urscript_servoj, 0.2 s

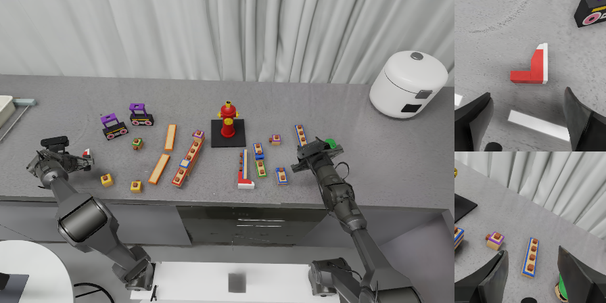R joints 7 60 -40 -1 2 -24, 351 -244 172, 94 12 -32, 26 -87 42, 54. L joints 48 91 -72 -22 47 46, 312 551 74, 50 20 -84, 24 -97 -9, 79. Camera -145 11 870, 55 1 -83, 3 -100 0
servoj([0.1294, 1.0468, -0.6910, -0.0237, 0.0353, -0.4163]) # right
rq_move(116) # right
servoj([0.8321, 1.5934, -1.2486, -0.3763, 0.8194, 0.8033]) # left
rq_move(52) # left

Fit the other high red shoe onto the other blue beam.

rq_move(113) # right
servoj([0.8443, 1.6153, -1.2426, -0.4438, 0.7617, 0.8147]) # left
